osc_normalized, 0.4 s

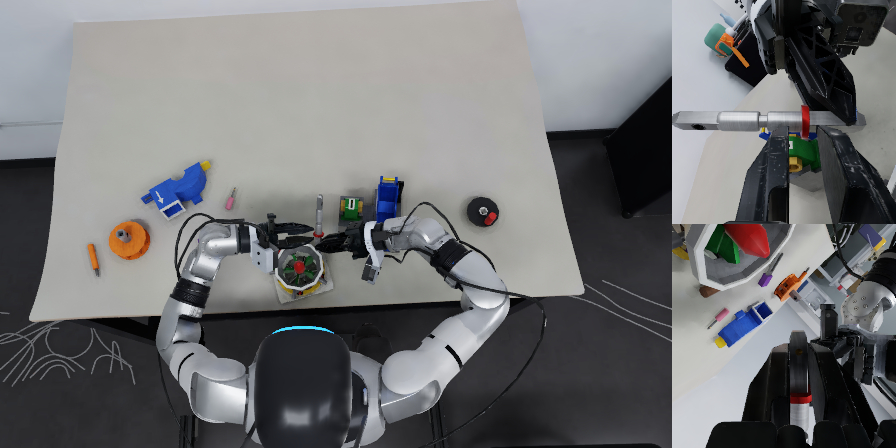R 273 -7 144, 0 92 -39, -69 29 66, 10. L 288 18 165, 14 -97 -21, -68 6 -73, 15. Camera -10 -36 1051, 34 0 -94, -1 -100 -1

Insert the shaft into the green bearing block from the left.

[0.000, 0.000, 0.000, 0.000, 0.000, 0.000, 1.00, -0.010, 0.167, 0.055, 0.009, 0.017, 0.014, 0.61]
